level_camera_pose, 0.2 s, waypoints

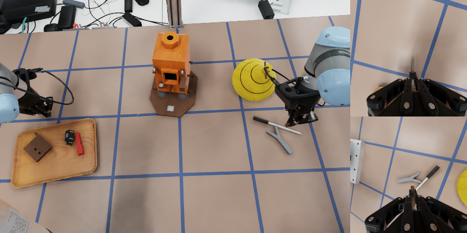R 360 721 305, 0 96 -28, -31 27 91, 10. L -547 772 385, 0 100 0, 96 0 28, 9. Camera 798, -5 91 42, 100 5 0
R590680326500596472469527591010 L363693346500600500596500528009

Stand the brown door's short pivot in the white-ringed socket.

R590680326500596472469527591000 L364694346500600500596500528000
